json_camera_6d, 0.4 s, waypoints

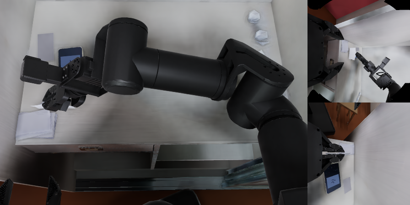R -278 -6 766, -66 25 71, -1 -95 33, 8. L -286 174 679, -8 -79 60, 100 -6 6, 92. Camera 846, 3 -33 -94
{"right": {"position": [-0.278, -0.006, 0.766], "rotation": [-0.754, -0.204, -0.625, -0.013, -0.946, 0.325], "gripper": 0.008}, "left": {"position": [-0.286, 0.174, 0.679], "rotation": [0.005, -0.605, -0.797, 0.996, -0.065, 0.056], "gripper": 0.092}}

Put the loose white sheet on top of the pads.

{"right": {"position": [-0.336, 0.001, 0.768], "rotation": [-0.755, -0.202, -0.624, -0.016, -0.945, 0.326], "gripper": 0.000}, "left": {"position": [-0.286, 0.174, 0.679], "rotation": [0.004, -0.604, -0.797, 0.996, -0.066, 0.055], "gripper": 0.092}}
